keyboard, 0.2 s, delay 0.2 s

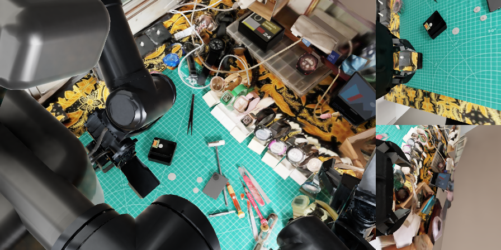R 337 858 338, 36 57 74, 89 2 -45, 107. L -180 962 419, -19 96 21, -74 0 -67, 52. Camera 1011, 0 89 46, 100 0 0

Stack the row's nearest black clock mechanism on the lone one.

L> f1 x41
